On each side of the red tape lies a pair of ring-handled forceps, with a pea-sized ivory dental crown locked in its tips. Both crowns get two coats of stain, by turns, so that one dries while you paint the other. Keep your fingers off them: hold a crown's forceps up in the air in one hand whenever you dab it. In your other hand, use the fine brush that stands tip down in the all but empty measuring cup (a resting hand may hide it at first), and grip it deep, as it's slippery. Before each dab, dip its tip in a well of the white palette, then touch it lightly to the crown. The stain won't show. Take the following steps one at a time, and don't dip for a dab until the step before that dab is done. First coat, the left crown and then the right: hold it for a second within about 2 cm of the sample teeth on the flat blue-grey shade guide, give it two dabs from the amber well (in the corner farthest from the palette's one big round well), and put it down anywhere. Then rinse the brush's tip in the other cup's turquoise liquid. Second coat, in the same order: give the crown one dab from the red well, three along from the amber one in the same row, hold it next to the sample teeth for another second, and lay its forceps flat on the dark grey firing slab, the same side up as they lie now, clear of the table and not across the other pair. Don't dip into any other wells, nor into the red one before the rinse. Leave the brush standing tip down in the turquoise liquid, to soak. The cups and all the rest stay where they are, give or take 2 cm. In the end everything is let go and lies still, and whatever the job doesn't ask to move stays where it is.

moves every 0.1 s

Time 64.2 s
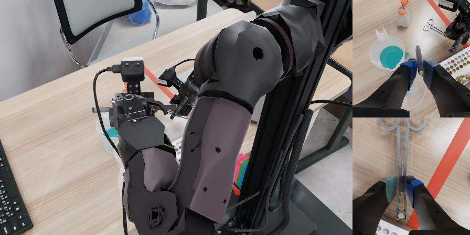C548 R501681419463591520548501588009e573618407 L483635382495565576600501506006e504593292

R504486506499504499492 L526516496503506499495
R511488510498507497492 L529518496504508500495
R512488512498507498492 L531520495503507498495
R513490513498508498492 L529519494502504499495
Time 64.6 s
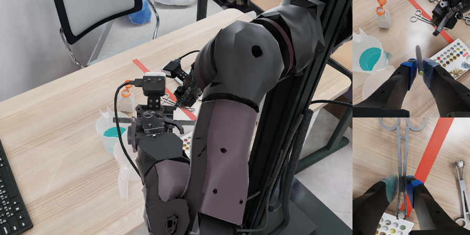C548 R506677422469593521555500583009e576618410 L494641381502560580600501496006e510594290

R515492512497509496492 L531518494501503499495
R515493513497509496492 L532518494500502499495
R510494511498506498492 L525520495500501499495
R506495507499504499492e504503495 L518522496500501499495
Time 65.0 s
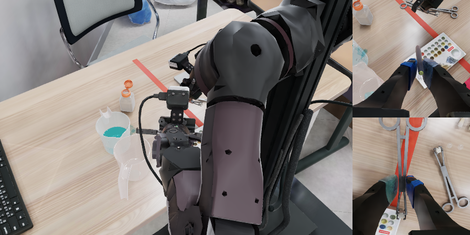C548 R512675426476595521563499578009e578617412 L505647379506559581600501492006e515595290

R504496504499503500492e502505492 L512522497
R502498499497503500492 L508515499
R501500496 L504513500
R499500497 L500512500
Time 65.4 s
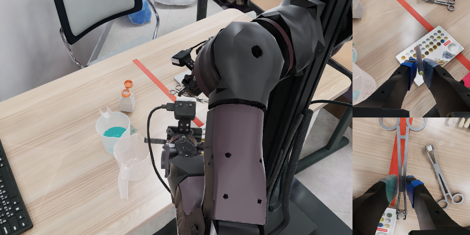C548 R513674429478595521566499575009e579618410 L509655378507559580600500492006e518597291

R499500498 L499511500
R499500498 L499510500
R499500498e499505491 L499509500
R499500498e499505490 L499508500
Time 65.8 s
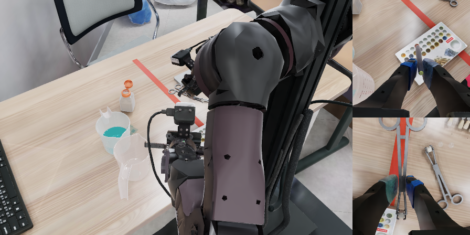C548 R513674429477595521566500575009e579618409 L509658378506559580600500492006e518599292

R500501497 L499508500
L500508500
L500505500
L500503500
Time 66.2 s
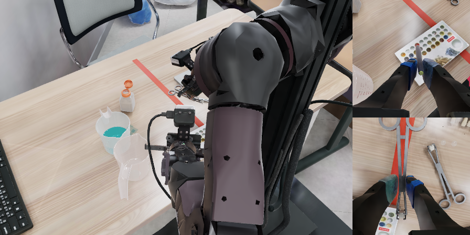C548 R513674428477595520566500575009e579619408 L509660378506559581600500492006e518600292

L500502500
L500502500
hold
hold
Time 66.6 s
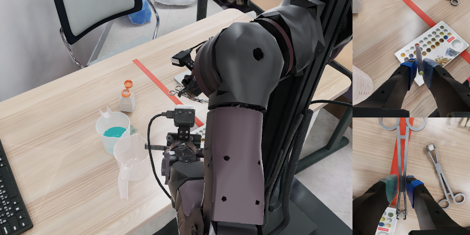C548 R513674428477595520566500575009e579619408 L509660379506559581600500492006e518600292

hold
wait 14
L501491501
L502481503
L510469520
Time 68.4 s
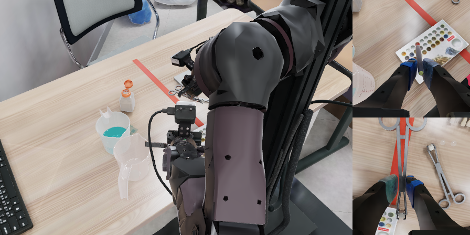C548 R513674428477595520566500575009e579619408 L509657379505563578600501493006e518600292

L518461536504501499495
L521461541507501498495
L518468536506501499495
L515475530504501499495
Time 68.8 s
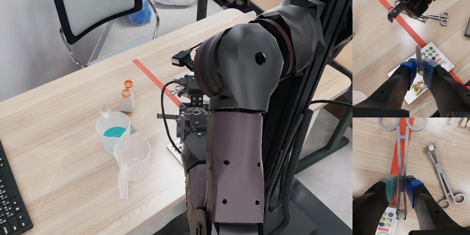C548 R513674428477595520566500575009e579619408 L516647391506562578600500492006e520607297

L511478525505501499495
L509483521505500500495
L508488519504500500495
L507489517504501499495
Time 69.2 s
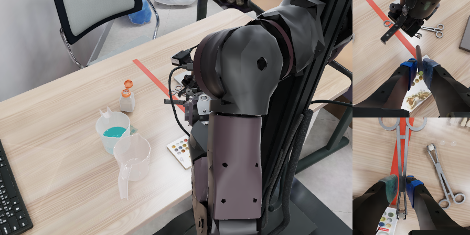C548 R513674428477595520566500575009e579619408 L519644398506561579600500492006e522613302

L505490514503501500495
L504492511
L504491511503500499495
L503492509503500499495
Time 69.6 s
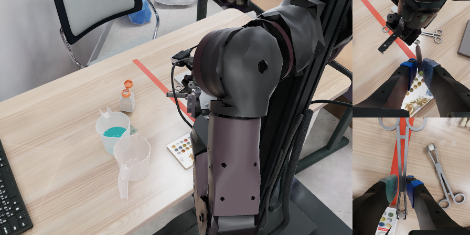C548 R513674428477595520566500575008e579619408 L521643401506561579600500492006e522616306

L503496508503500499495
L502500507
L501499506503501500495
L501495505503501500495
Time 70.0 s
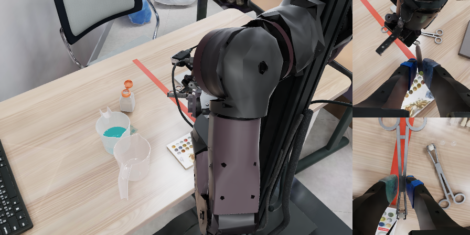C548 R513674428477595520566500575008e579619408 L521644402506561579600500492006e523617307

L501494504503501500495
L501494503503501499495
L501494503503500499495
L501494503503500500495
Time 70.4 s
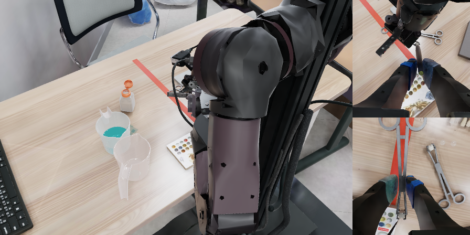C548 R513674428477595520566500575008e579619408 L521644403506561579600500492006e522617307

L501495502
L501497501
L501498501
hold
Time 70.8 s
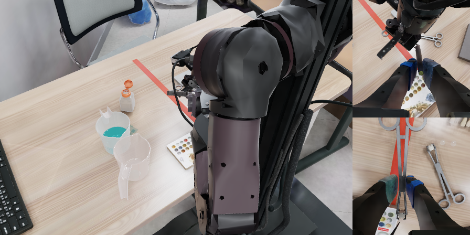C548 R513674428477595520566500575008e579619408 L521643403506559580600501492006e522617307

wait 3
L500502500
L500505499
L500509498
L500511497
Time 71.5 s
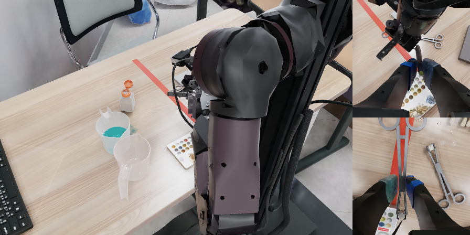C548 R513674428477595520566500575008e579619408 L521644404506558581600501493006e523617307

L501508498
L500504498
L500502498
L500502499
L500502499
L499502499
hold
L500502499
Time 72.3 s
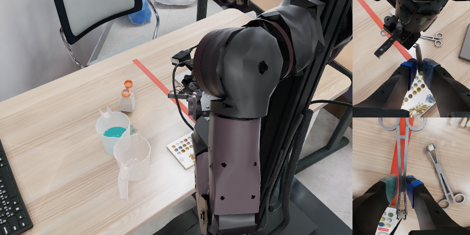C548 R513674428477595520566500575008e579619408 L521645403506558581600501492006e523616307

L500503499
L500503499
L500503498
L500502498
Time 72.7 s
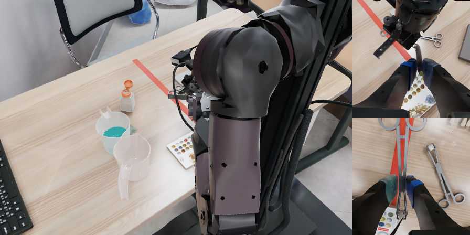C548 R513674428477595520566500575008e579619408 L521645403506558581600500492006e523616307

L500502498
L500502499
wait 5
L499498497
L499495494
R500499508503500502492 L494494485
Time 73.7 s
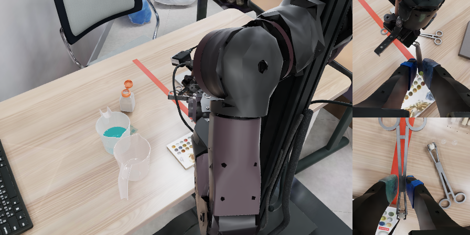C548 R513674428477595520566500575008e579619408 L521645401506559580600501492006e522614305

R500499515504500504492 L490493479
R501499527506501507492 L486497474
R503500535507501508492 L485499472
R505502530506502506492 L487502476
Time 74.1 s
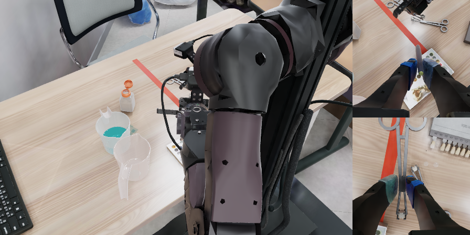C548 R512673439467590529566500575008e581619409 L515646390505559580600502492006e519605296

R505502530506502506492 L488504479
R503501533507501508492 L487504478
R505501534507502507492 L487506478
R506501534507502507492 L492507485
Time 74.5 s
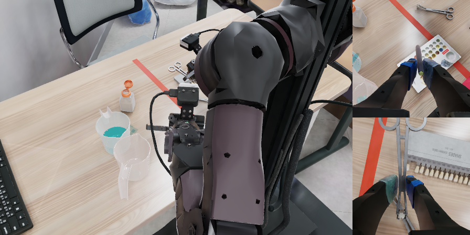C548 R513673451458583538567500575008e584618411 L509649381505560580600502492006e517597291

R504500536507501508492 L495509490
R505499535507502507492 L496508493
R504501532507502506492 L497506497
R502503525505501506492 L499503501
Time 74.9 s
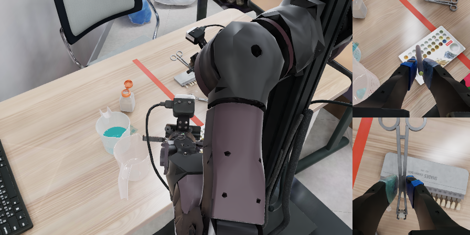C548 R514674463450574546567499574008e584617412 L508653378505560579600501493006e517596290

R503504521504502505492 L500501503
R501502514502501503492 L501499504
R499505507501501502492 L501497505
R498506505 L501496505
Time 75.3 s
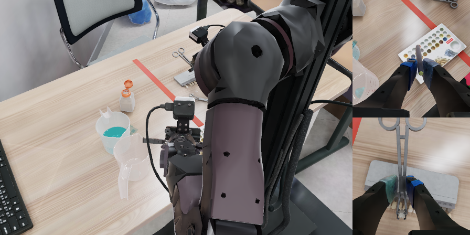C548 R515676468448570549568499573008e582617413 L508654378506561579600501492006e517596290

R499508503 L501495504
R499506504 L501496504
R499504504 L501496504
R498504502 L501496503
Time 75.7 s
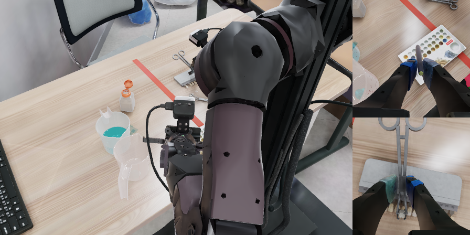C548 R515679469448570549569500573008e579616413 L508654378506560580600501492006e517597290

R498506501 L500497502
R498505501 L500498502
hold
R499498502
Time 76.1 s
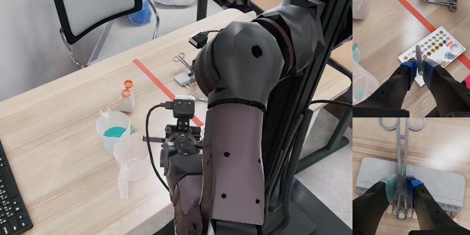C548 R515681469449571549569500572008e577616413 L508653379506559580600501492006e517597290

R498498501
R499498501
R499498501
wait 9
R500494500
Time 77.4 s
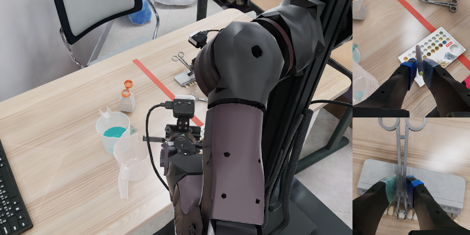C548 R514680469448570549569500573008e577616413 L508653379506559580600501492006e517597290

R500488500
R508484493500499500492
R517485485499498498492
R525493478498497497492
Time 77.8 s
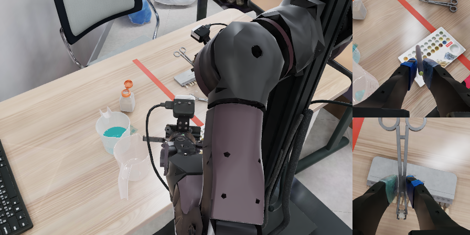C548 R517673466447571547566499575008e587617413 L508653379506559580600501492006e517597290

R526499475497496497492
R530504473496496495492
R530504474496496495492
R529503474497496496492
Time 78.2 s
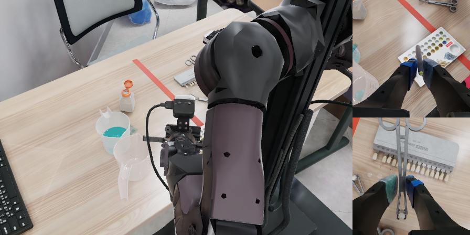C548 R528673456449576541561499579008e599617410 L508653379506559580600501492006e517597290

R530504473497496496492
R521503482497498497492
R521503482497498496492
R525502479498497496492
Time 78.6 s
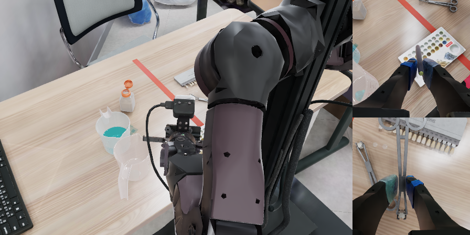C548 R536674447450579536557499582008e608614407 L508653379506559580600501492006e517597290

R531504474497496495492
R522504482497498496492
R521503483497498497492
R525502479497497497492
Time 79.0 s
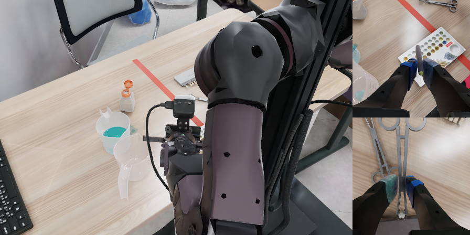C548 R545675439453583530553499585008e616611405 L508653379506559580600501492006e517597290

R531504474497496495492e523487488
R520502482498498497492e514493490
R520502482498498497492
R525502479498497496492
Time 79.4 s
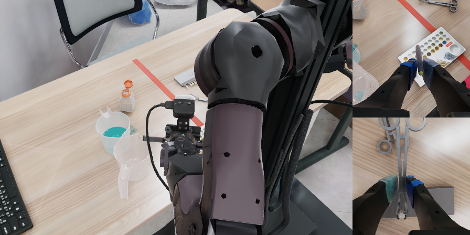C548 R554676431455586525549500587008e623607402 L508653379506559580600501492006e517597290

R531504474497496494492
R521502483498497496492
R519506484498497497492
R523511480498497497492
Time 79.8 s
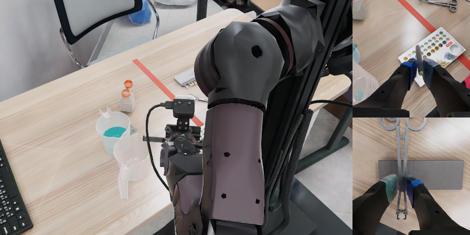C548 R561677424458588522546500589008e627602401 L508653379506559580600501492006e517597290

R520517484498498496492
R511519491498499497492
R504513498
R501507499
